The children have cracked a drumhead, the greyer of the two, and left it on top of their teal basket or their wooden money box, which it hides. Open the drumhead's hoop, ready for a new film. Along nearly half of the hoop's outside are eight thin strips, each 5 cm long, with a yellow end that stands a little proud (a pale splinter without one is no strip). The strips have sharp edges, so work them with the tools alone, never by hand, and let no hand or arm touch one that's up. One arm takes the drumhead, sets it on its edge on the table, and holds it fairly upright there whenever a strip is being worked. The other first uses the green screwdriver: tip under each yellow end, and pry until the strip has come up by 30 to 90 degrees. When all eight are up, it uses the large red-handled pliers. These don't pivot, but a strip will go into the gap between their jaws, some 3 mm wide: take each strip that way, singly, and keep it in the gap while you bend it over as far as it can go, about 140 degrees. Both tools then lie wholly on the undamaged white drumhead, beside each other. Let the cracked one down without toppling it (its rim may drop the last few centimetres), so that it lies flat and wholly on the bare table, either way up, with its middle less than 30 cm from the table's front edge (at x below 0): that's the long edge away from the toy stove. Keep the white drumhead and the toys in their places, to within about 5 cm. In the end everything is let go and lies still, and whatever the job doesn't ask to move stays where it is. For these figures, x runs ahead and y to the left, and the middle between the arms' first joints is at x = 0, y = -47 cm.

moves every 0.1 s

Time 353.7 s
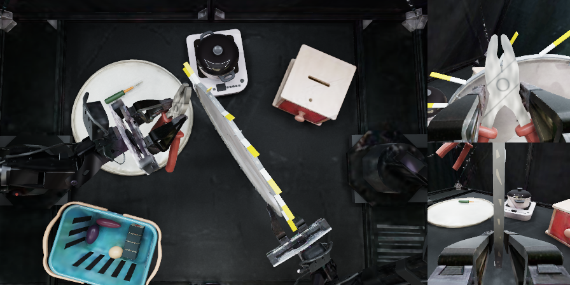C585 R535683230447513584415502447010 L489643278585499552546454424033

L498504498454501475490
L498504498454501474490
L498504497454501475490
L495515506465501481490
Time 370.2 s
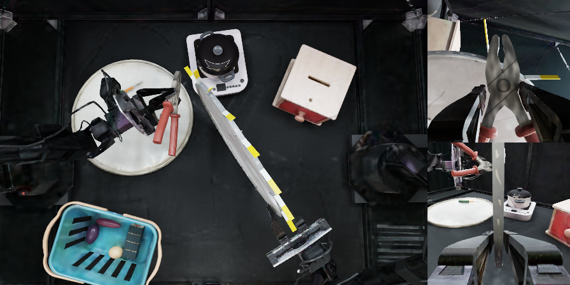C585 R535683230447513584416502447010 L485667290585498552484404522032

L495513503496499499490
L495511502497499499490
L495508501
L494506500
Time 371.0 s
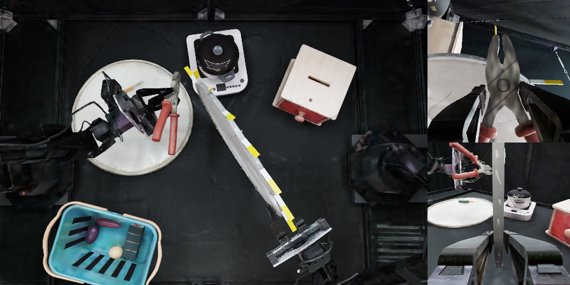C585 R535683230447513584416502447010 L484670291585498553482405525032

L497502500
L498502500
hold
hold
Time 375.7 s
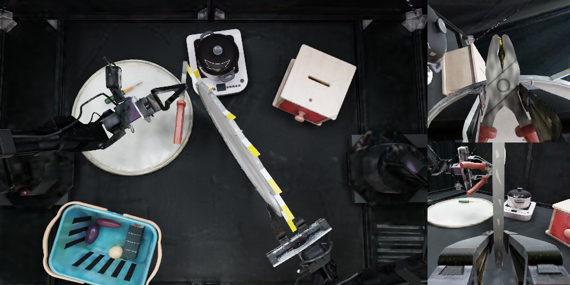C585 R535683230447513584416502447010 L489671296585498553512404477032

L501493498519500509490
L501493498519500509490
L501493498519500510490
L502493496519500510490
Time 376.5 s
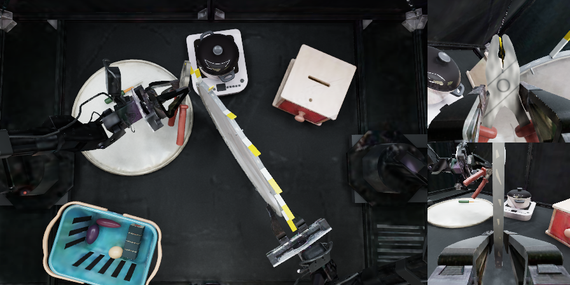C585 R535683230447513584415502447010 L489670296585498552537431437032

L502493495519500510490
L503494494519501510490
L503494494518501509490
L503495494518501508490
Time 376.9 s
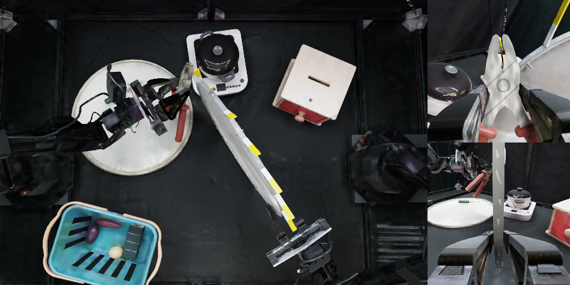C585 R535683230447513584415502447010 L489670296585498552544450426032

L503495493512501505490
L503495494505501502490
L500497494500502499490
L498497493497502496490
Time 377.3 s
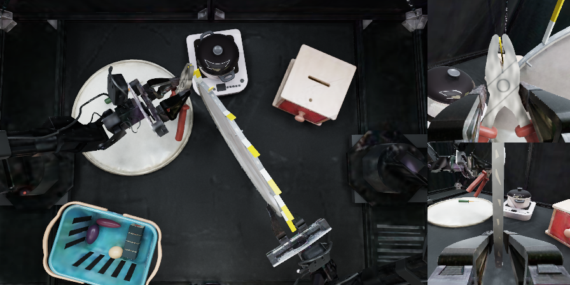C585 R535683230447513584416502447010 L489669296585498552546455423032

L496499492496502496490
L493501491497502497490
L490504488
L487504486
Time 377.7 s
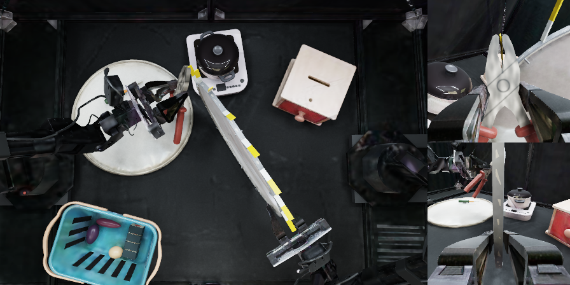C585 R535683230447513584416502446010 L487670294586497552544452424032

L485503485
L484502486
L486501488
L488500491494501496490
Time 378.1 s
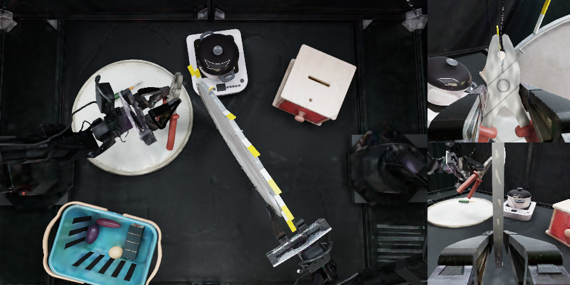C585 R535683230447513584416502446010 L484670291586497551543451424032

L489500492488501493490
L491500493490501495490
L492500492490501495490
L491501492488501494490
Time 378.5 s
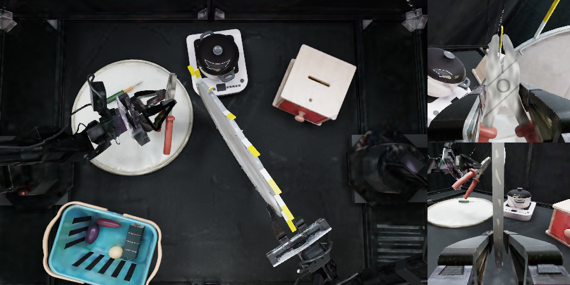C585 R535683230447513584416502446010 L481670290585496552538437433032

L492503493490501495490
L493502493492501496490
L493501494493501496490
L494501495495501497490
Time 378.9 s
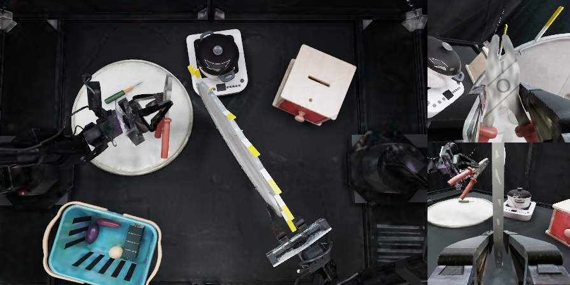C585 R535683230447513584416502447010 L480670289585496552534427440032

L496502495
L497502496
L497502496
L497502496
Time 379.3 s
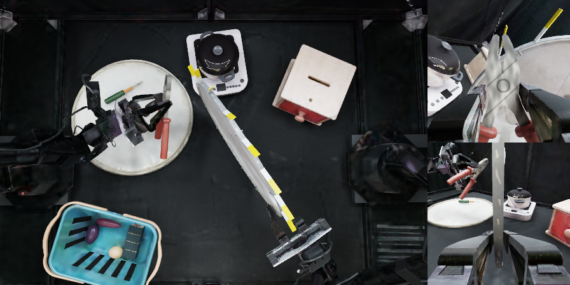C585 R535683230447513584416502447010 L479670289585496552533426441032

L497503496
L498501497
L499501498
hold
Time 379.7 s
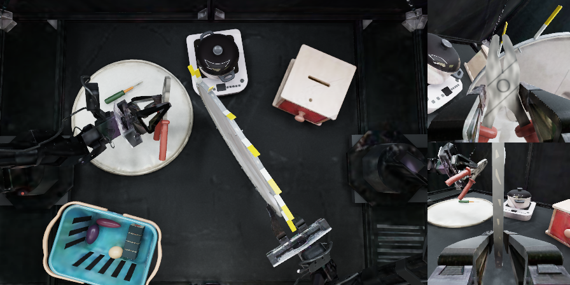C585 R535683230447513584416502447010 L479670288586497552533426441032

hold
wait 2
L500500501518499510490
L500500500536498520490
L500500500546498526490
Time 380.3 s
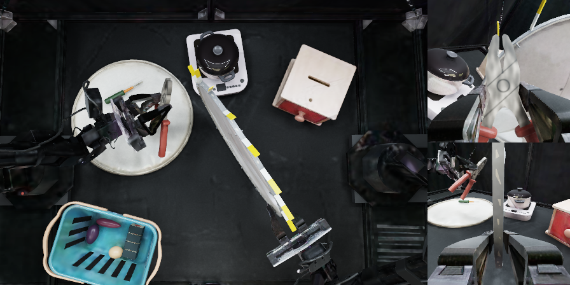C585 R535683230447513584416502447010 L479670288586496551544453424032

L500499500548498526490
L508489490536499521490
L516477479524499514490
L524467470518501510490
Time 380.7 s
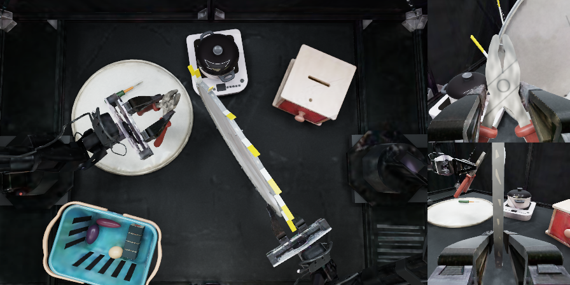C585 R535683230447513584416502447010 L481666284586498551551503414032

L526464469516501508490
L525464472516500508490
L525463472515499508490
L526463471515499509490
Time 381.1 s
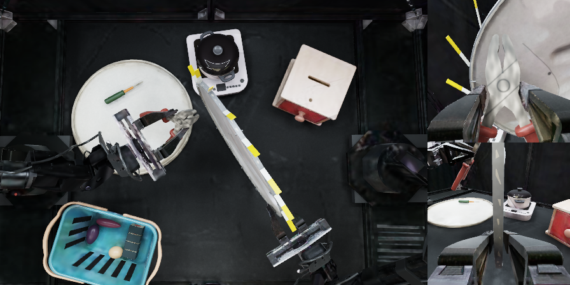C585 R535683230447513584416502447010 L490656274586498550548530418032

L526462470515500508490
L525461470515500508490
L525461471515500508490
L526461470515500508490
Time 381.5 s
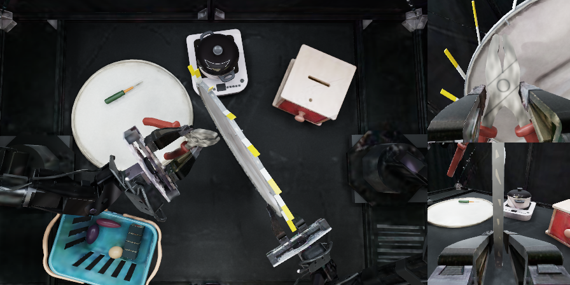C585 R535683230447513584416502447010 L498644264586499551543553427032

L527463469515500508490
L523469474512500507490
L519473479509501505490
L512482489504500501490
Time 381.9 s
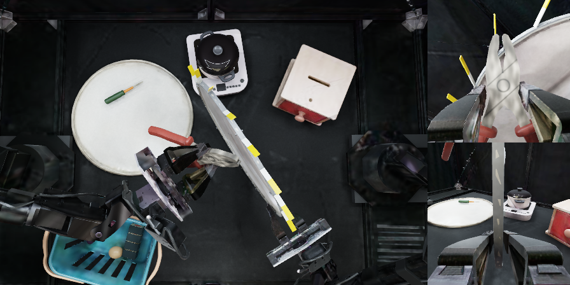C585 R535683230447513584416502447010 L504635256586500550537568436032

L507489494
L505493498
L504493497
L504492498
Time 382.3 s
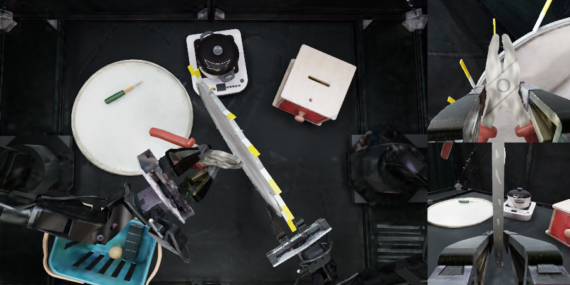C585 R535683230447513584416502447010 L505635255586500551537568437032

L504492498
L503496498
L502497499
L501498499
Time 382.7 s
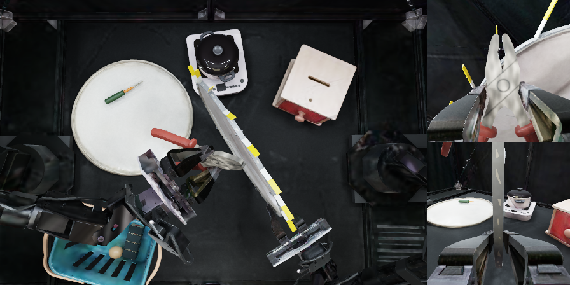C585 R535683230447513584416502447010 L505633255586499551538567437032

hold
hold
hold
L503500502
L505500504
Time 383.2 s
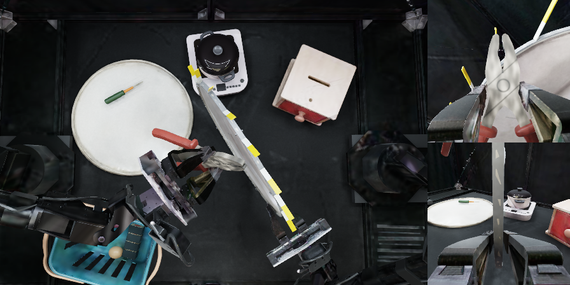C585 R535683230447513584416502447010 L506633254587499550537568436032

L505500505
L505499508
L505499510
L504500509
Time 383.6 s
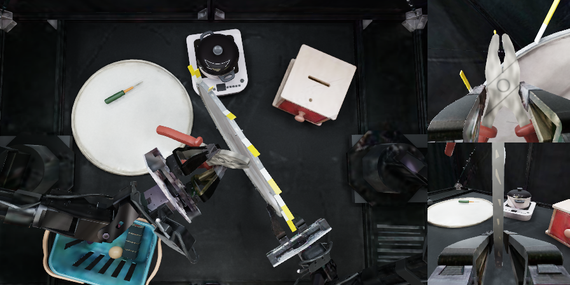C585 R535683230447513584416502447010 L508633256587499549537568437032

L502500506
L500499504
L500499503
L500500503
L500500503
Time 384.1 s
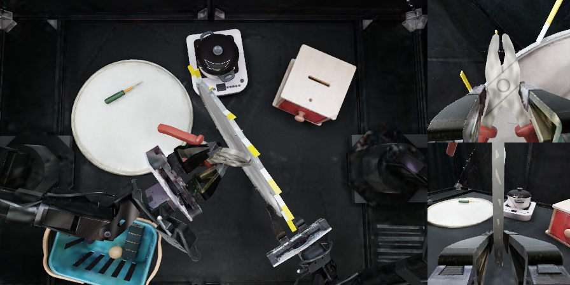C585 R535683230447513584416502447010 L508633256587499550537568437032

L500499503
L500500503
hold
hold
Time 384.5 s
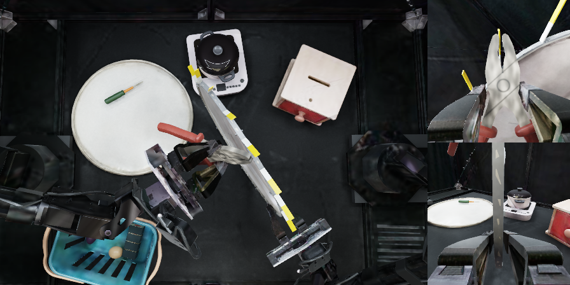C585 R535683230447513584416502447010 L508633257587499550537568436032

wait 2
L501499501
L502500501
L503499503
L504499503
L505498503
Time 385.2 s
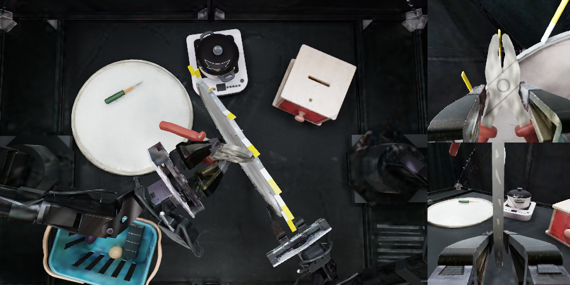C585 R535683230447513584416502447010 L509633258587499550537568436032

L505497502
L505496501
L506496501
L504497501
